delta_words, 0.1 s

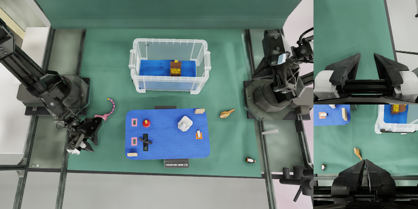R 302 562 268, -43 91 1, 1 0 100, 0. L -276 828 78, 35 81 -47, -26 -40 -88, 27. Camera 873, -1 95 30, 100 1 0

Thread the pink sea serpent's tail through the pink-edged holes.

R right 0 tipaway 0 L right 1 up 6 away 24 tipaway 8 cw 3 tipleft 6 close 1
